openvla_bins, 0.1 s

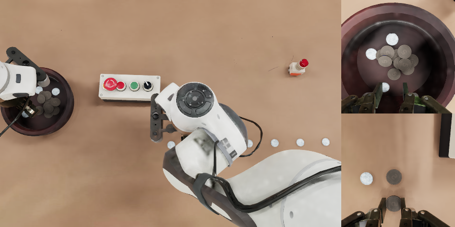R 43 42 871, -1 18 98, -1 -98 18, 28. L -402 -18 824, -5 28 96, 77 62 -14, 38. Camera 892, 2 -18 -98

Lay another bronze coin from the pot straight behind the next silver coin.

128 128 128 128 128 128 0 128 129 130 130 131 141 110
